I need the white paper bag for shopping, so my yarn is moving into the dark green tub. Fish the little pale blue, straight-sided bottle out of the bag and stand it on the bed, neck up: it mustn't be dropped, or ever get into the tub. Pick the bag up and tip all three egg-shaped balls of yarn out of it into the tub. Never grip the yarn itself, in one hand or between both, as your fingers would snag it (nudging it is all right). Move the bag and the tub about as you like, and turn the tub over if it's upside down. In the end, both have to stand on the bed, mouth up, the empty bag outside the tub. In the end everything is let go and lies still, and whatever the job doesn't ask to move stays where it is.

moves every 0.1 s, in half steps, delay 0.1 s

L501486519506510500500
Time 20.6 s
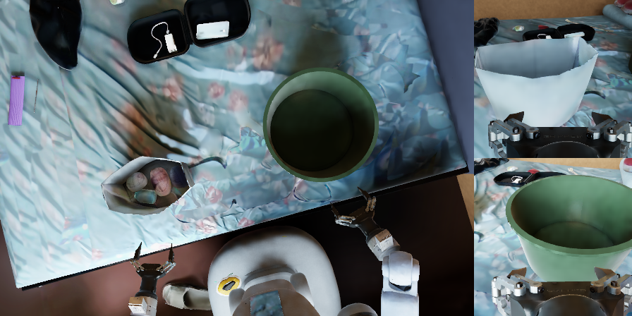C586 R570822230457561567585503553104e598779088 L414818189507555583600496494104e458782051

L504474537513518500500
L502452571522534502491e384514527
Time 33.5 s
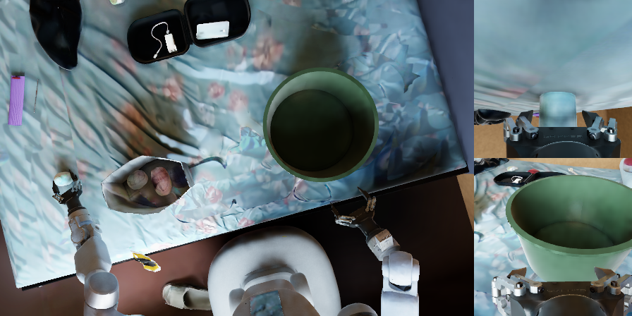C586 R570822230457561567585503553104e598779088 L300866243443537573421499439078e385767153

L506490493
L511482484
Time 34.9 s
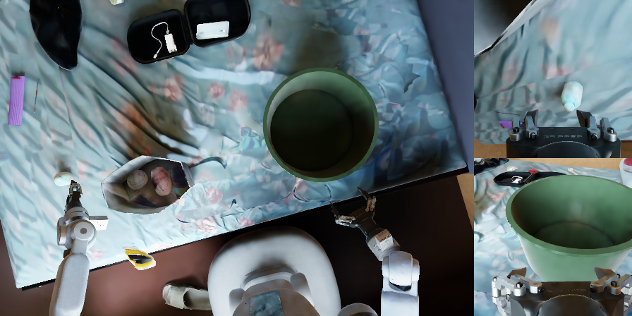C586 R570822230457561567585503553104e598779088 L332827232455582536478529407056e371728122

L554422522499466452490e500498513
L552428521499466452500
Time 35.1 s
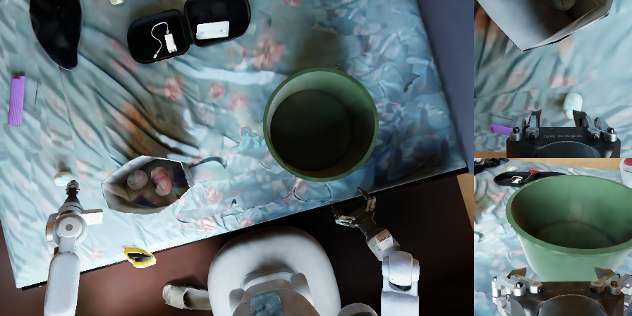C586 R570822230457561567585503553104e598779088 L337821233464588531491530405047e371727122

L549436518499468452500
L546438520501466452500
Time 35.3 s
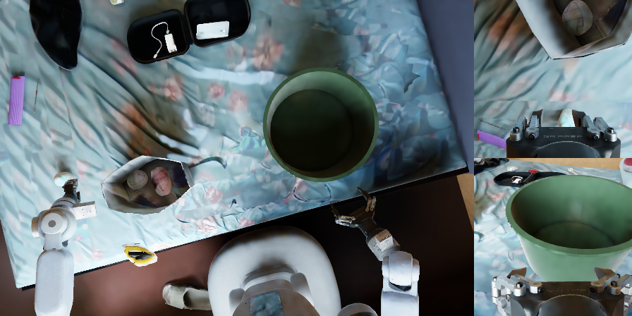C586 R570822230457561567585503553104e598779088 L344815234478594526508529405046e371726125

L544452515499466452500
L548464514498468449500
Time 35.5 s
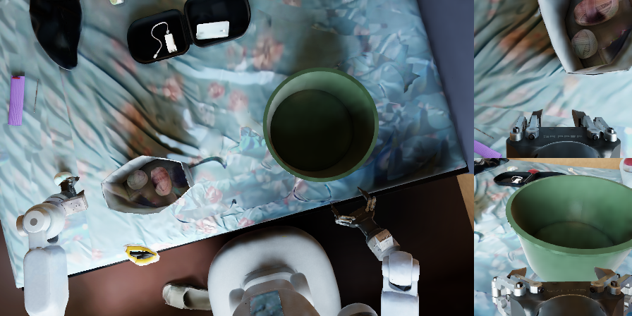C586 R570822230457561567585503553104e598779088 L350809236493597524525525407046e372725128

L545480511496468449500
L544494506496468451500
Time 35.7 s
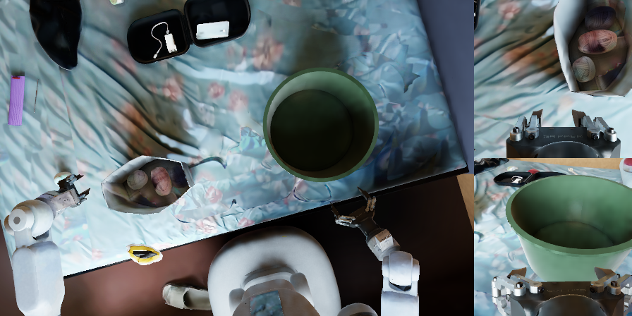C586 R570822230457561567585503553104e598779088 L358805238514596524543516411046e372725131

L541506503495470453500
L539512501494474455500
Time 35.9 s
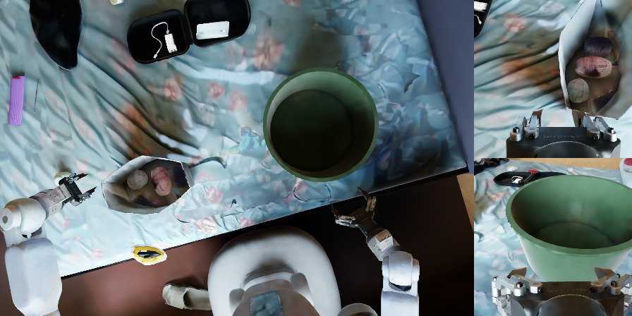C586 R570822230457561567585503553104e598779088 L364805239528593525555505416046e372726134

L525514499494482469500
L513510498497488482500
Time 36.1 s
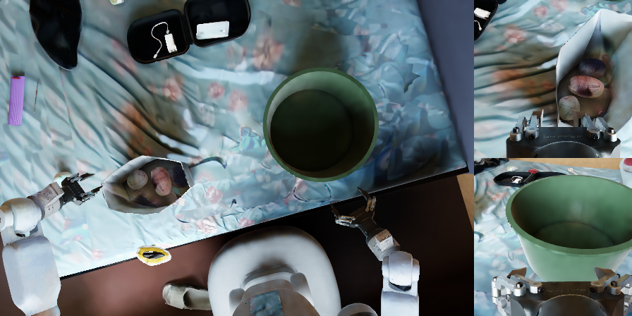C586 R570822230457561567585503553104e598779088 L367805239537590525559498420046e372727135

L506504500498494491500
hold
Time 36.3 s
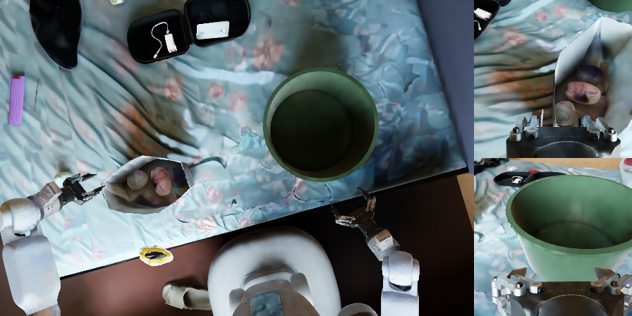C586 R570822230457561567585503553104e598779088 L368806239540588526562494422046e372728135

hold
hold
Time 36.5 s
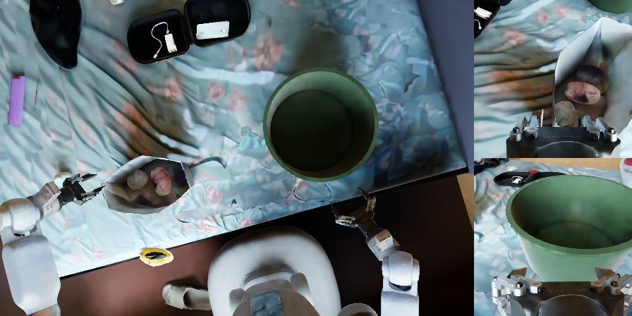C586 R570822230457561567585503553104e598779088 L368806239541588526562494422046e372728135

hold
L507514506
L514528510
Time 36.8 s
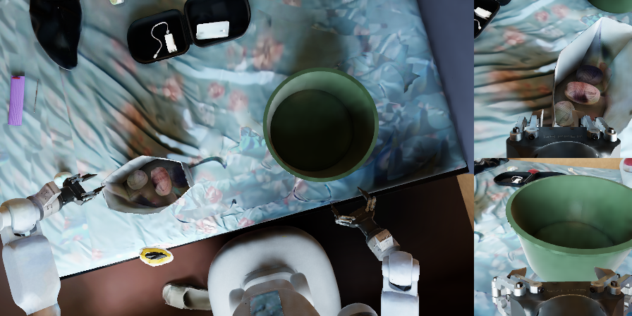C586 R570822230457561567585503553104e598779088 L368806239541588526562494422046e372729136

L525556520500504500500
L534576527
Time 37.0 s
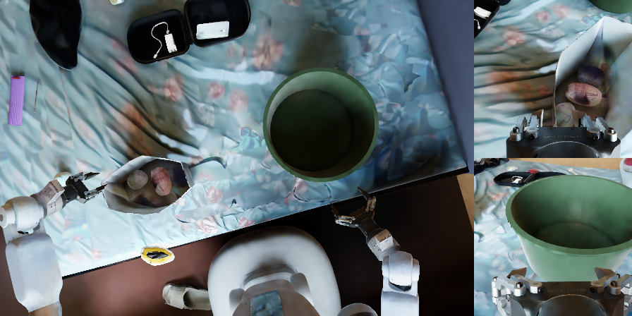C586 R570822230457561567585503553104e598779088 L370811241541587526562494422046e373730138

L536584527499504498500
L531580523
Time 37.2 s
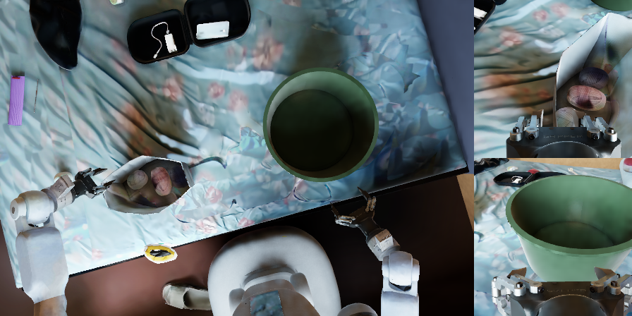C586 R570822230457561567585503553104e598779088 L374817244542587526561494421046e373732141

L518558516498502499500
L512536508
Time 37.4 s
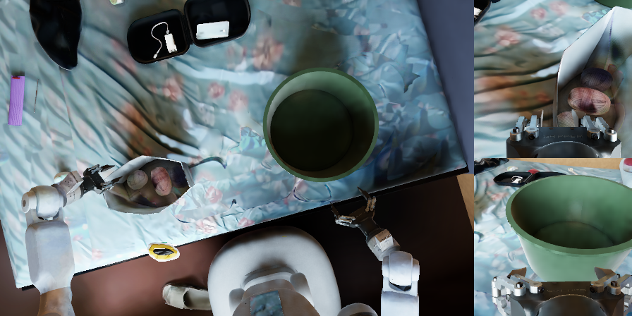C586 R570822230457561567585503553104e598779088 L378826247543587524559493420046e374735145

L501516504500500500460
L498506499500500500460
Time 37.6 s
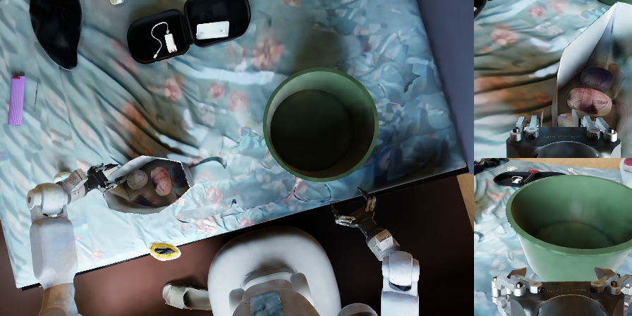C586 R570822230457561567585503553104e598779088 L378828247543587524559493420035e375735146

L498502499500500500466
L500500500500500500486
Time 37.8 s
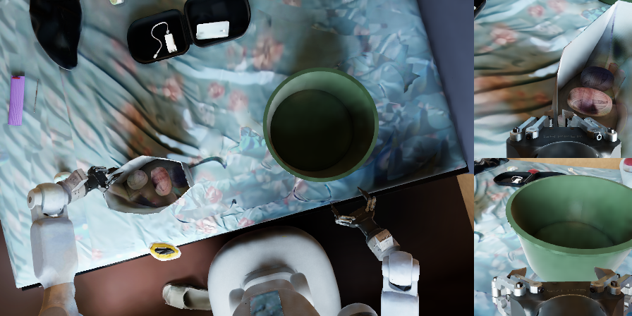C586 R570822230457561567585503553104e598779088 L378828247543587524559493420009e375736146

hold
hold
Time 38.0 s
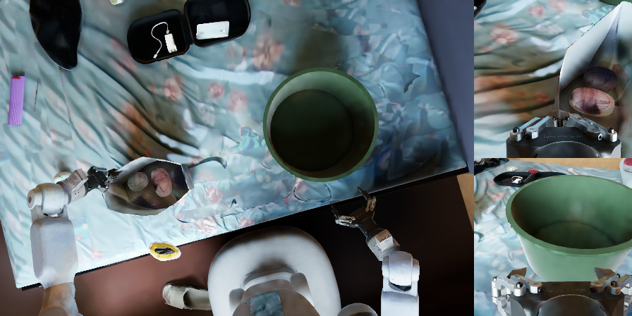C586 R570822230457561567585503553104e598779088 L378828247543587524559493420004e375736146

hold
L500488500
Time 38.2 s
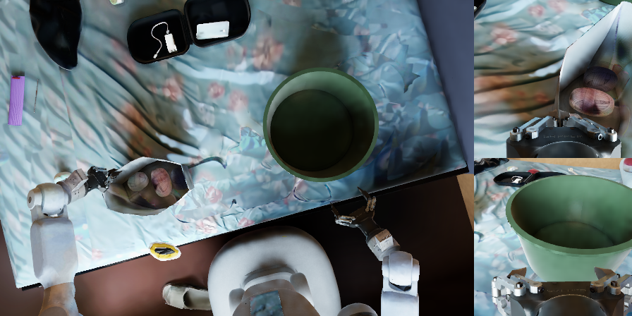C586 R570822230457561567585503553104e598779088 L378828247543587524559493420004e375736146

L500476500
L499454502
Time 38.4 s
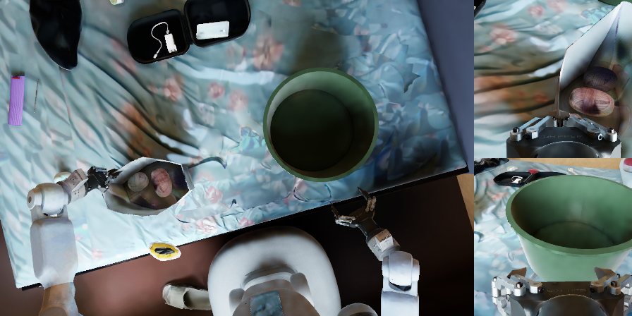C586 R570822230457561567585503553104e598779088 L378827247543587524559492420004e375735146

L498440501
L497444503
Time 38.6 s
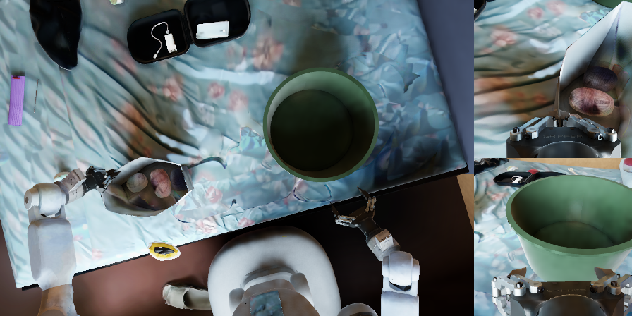C586 R570822230457561567585503553104e598779088 L378823247543587523559492420004e374734145

L499458504
L499478502
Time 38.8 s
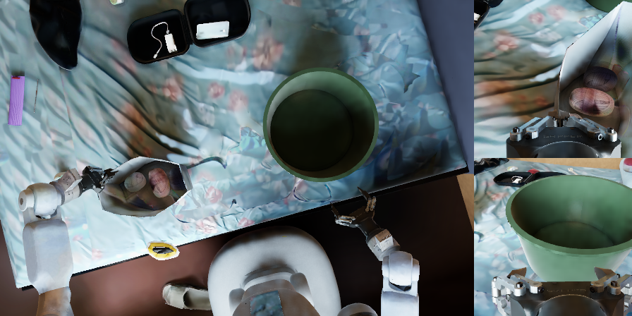C586 R570822230457561567585503553104e598779088 L378818247543587524559492420004e374732145

L499490502
L498496499
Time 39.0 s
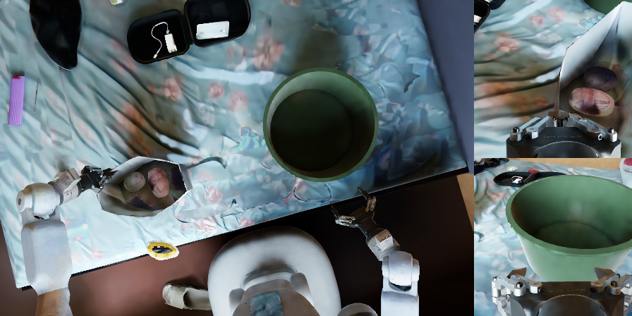C586 R570822230457561567585503553104e598779088 L378816247543587524559493420004e374731144

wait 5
L517486507505500504498
L533472516509502505498
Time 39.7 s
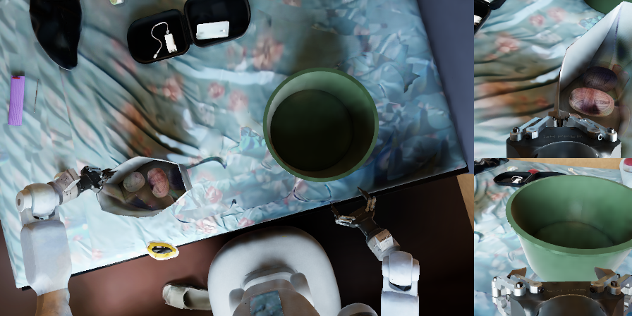C586 R570822230457561567585503553104e598779088 L378815247543587525560493420004e374731143

L568444530521506508498
L592424543528506512498
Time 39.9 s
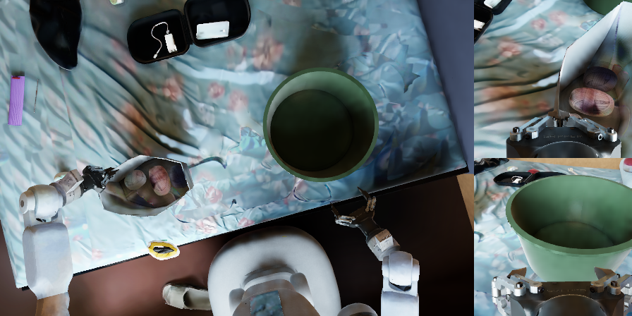C586 R570822230457561567585503553104e598779088 L382812249540587528560499420004e373730140

L610412544530508511498
L614412546530510511498
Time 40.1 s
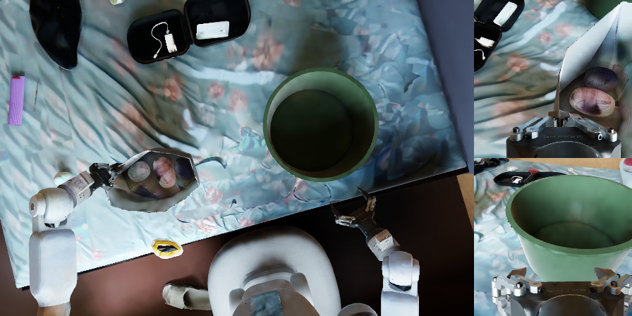C586 R570822230457561567585503553104e598779088 L390804254537585537559510420004e372729136

L611416542530510513498
L611418542530508513498e499510498
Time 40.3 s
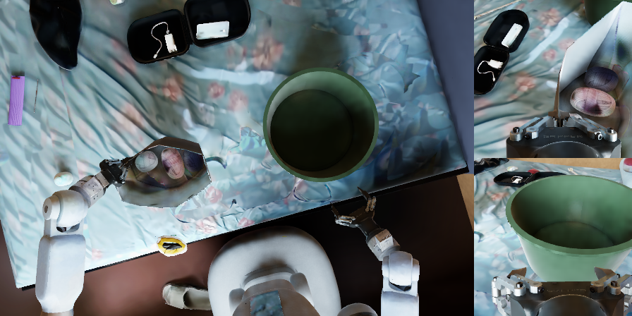C586 R570822230457561567585503553104e598779088 L401796259534583545556521420004e372728134

L612422543530508511498e501512511
L616426544529508508498
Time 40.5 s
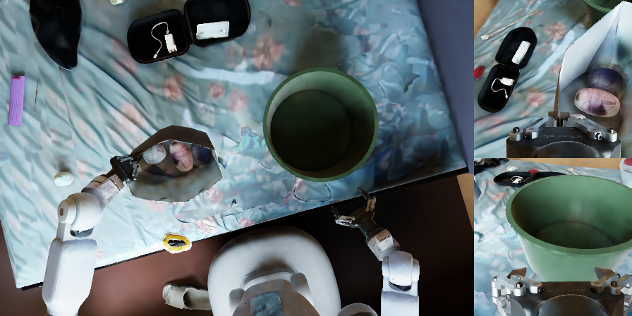C586 R570822230457561567585503553104e598779088 L414785265530577556553535423004e372729135

L618430545526508510498
L620428547526508510498
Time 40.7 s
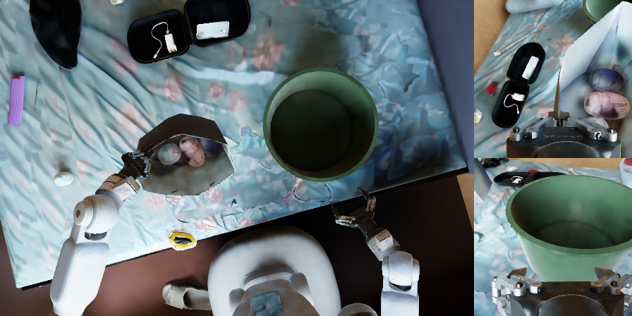C586 R570822230457561567585503553104e598779088 L422780268529574561551542425004e372729137

L617428549527508508498
L617432549527508508498
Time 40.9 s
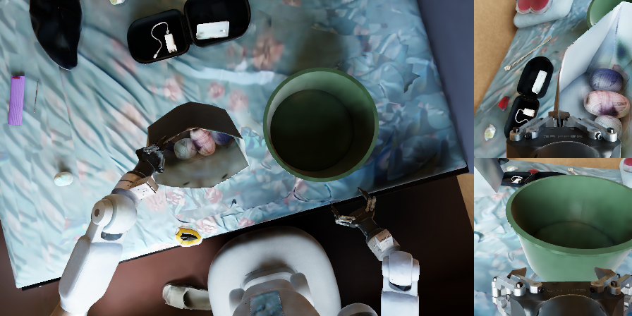C586 R570822230457561567585503553104e598779088 L433773274527569567548551428004e374728142

L617434549527508508498
L620436547525508507498
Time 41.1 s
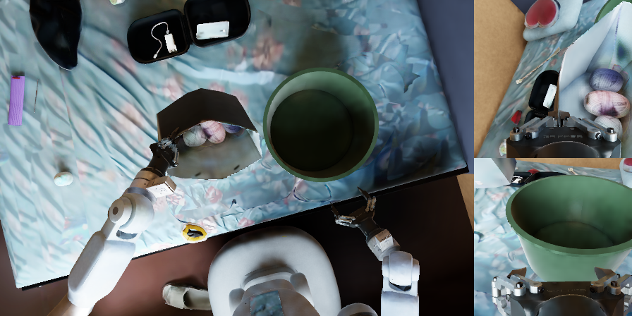C586 R570822230457561567585503553104e598779088 L444766279527563573544559433004e375728149

L620444547527506508498
L621448550529506508498
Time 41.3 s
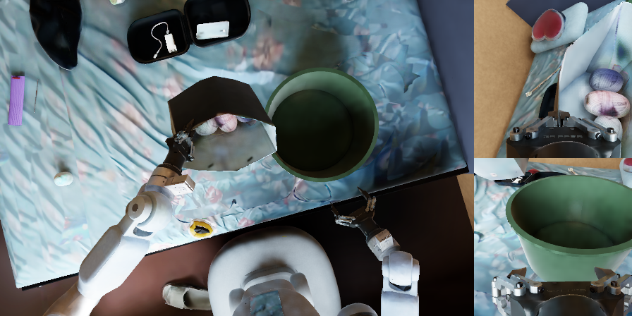C586 R570822230457561567585503553104e598779088 L456760284527556578542566438004e379727157

L623466550528508510498e554454586
L624474553530506511498e563470591
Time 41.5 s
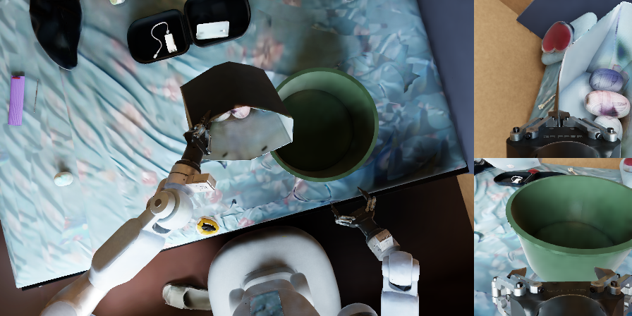C586 R570822230457561567585503553104e598779088 L472754291527546584537576447004e385722168

L624496555532506511498
L626510553533506509498
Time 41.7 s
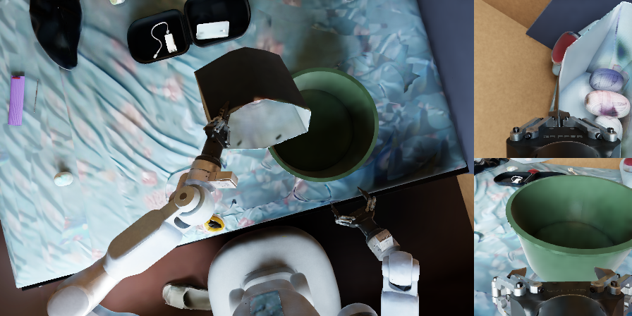C586 R570822230457561567585503553104e598779088 L481752295527539588534582453004e390721175

L622532552533506508498
L621542550533506508498
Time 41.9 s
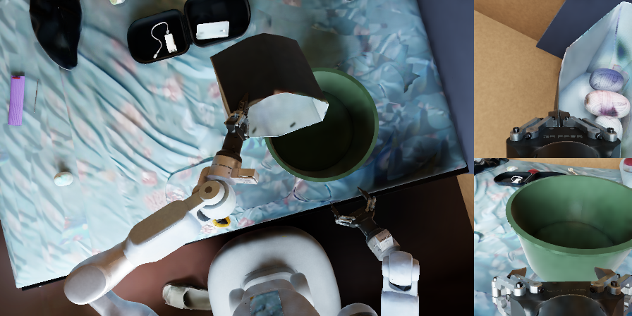C586 R570822230457561567585503553104e598779088 L494753301528528592530588464004e398725185

L617554540539506509498e597558574
L616556530545506511498e604568566
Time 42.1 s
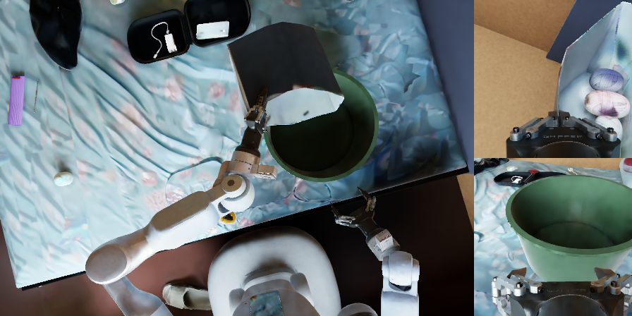C586 R570822230457561567585503553104e598779088 L510757307530512595526594480004e410733195

L597554503544504513498
L575548484545502511498
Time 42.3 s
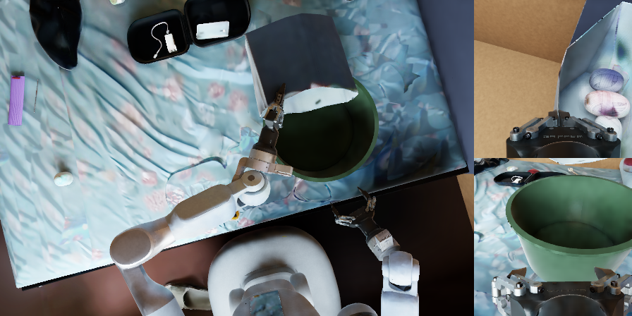C586 R570822230457561567585503553104e598779088 L521762308532497595522598496004e420740200

L552538465545502509498
L537534450545500509498
